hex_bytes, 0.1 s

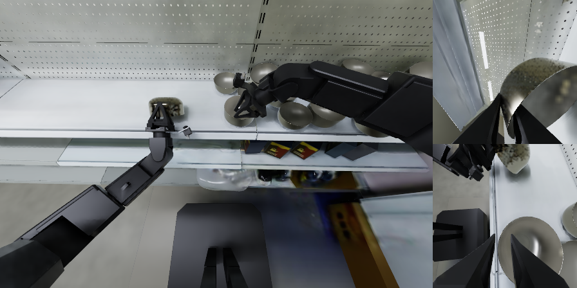R 76 339 319, -62 78 9, 10 -3 99, 27. L -192 327 335, -2 -51 86, 0 86 51, 17. Base. Camera 428, 0 87 49, 100 0 0

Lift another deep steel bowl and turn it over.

7877E488D8177F1818B8B7F9806806704803800A03800800800
